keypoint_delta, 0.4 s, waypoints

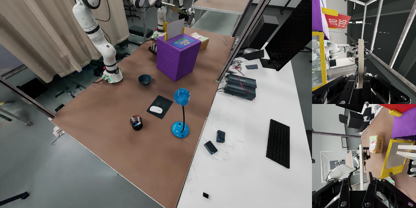R 76 296 1392, 64 46 61, -33 89 -32, 47. L 258 419 1559, -63 -49 -60, 35 -87 34, 15. Camera 861, -1 81 59, 100 1 0

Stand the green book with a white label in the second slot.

R549531540500496503497504499 L499500499494513496505487506
